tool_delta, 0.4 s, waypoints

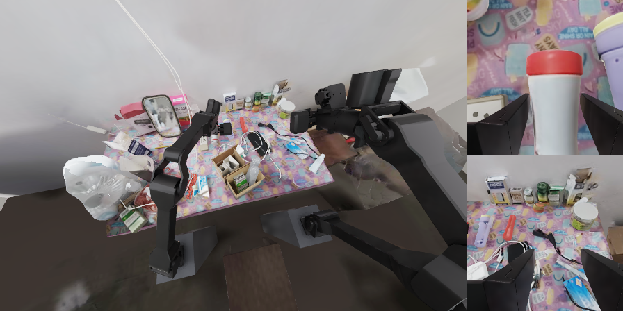R 243 343 320, -18 63 76, 97 0 23, 41. L -108 591 430, -2 88 47, 100 0 5, 43. Camera 631, -1 90 44, 100 1 0

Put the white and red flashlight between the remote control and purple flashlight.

R500501500500500500501 L503498506499500501457
